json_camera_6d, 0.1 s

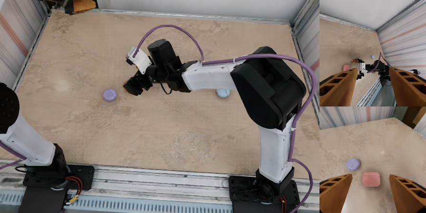R -94 -107 783, -73 -6 68, 47 -77 44, 78. L -158 -267 554, 79 -5 61, 61 -6 -79, 60. Camera 716, 2 -48 -87
{"right": {"position": [-0.094, -0.107, 0.783], "rotation": [-0.496, -0.639, -0.588, 0.468, -0.767, 0.439], "gripper": 0.078}, "left": {"position": [-0.158, -0.267, 0.554], "rotation": [-0.074, -0.997, 0.018, 0.605, -0.059, -0.794], "gripper": 0.060}}

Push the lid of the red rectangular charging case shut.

{"right": {"position": [-0.095, -0.108, 0.784], "rotation": [-0.493, -0.636, -0.594, 0.466, -0.769, 0.437], "gripper": 0.079}, "left": {"position": [-0.158, -0.267, 0.554], "rotation": [-0.074, -0.997, 0.018, 0.607, -0.059, -0.793], "gripper": 0.060}}
